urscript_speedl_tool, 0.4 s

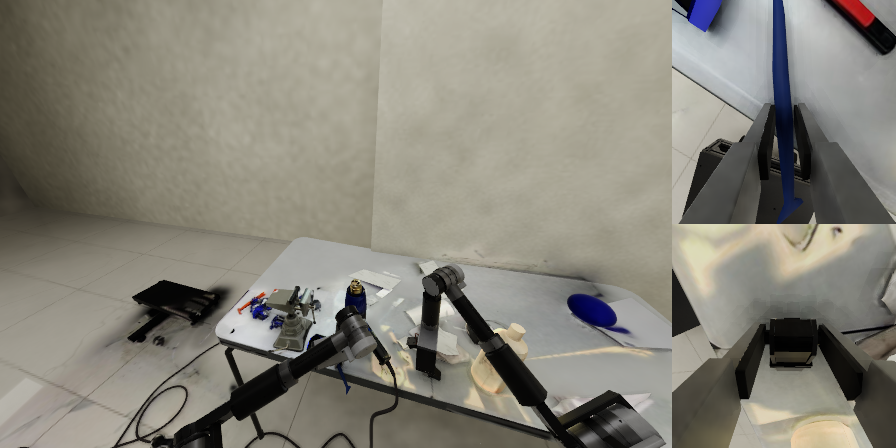R 243 668 413, 8 100 -3, 42 0 91, 33. L -11 682 432, -8 96 25, 95 0 32, 12. Base. Camera 696, -1 44 90, 100 3 0

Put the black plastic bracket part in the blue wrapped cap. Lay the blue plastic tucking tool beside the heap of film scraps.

speedl(in_tool([-0.010, 0.001, -0.109, 0.01, -0.02, -0.01]), a=5) # right
rq_move(185) # right
speedl(in_tool([0.009, -0.010, -0.101, 0.01, -0.02, -0.01]), a=5) # left
rq_move(246) # left
set_base([0.000, 0.000, 0.000])
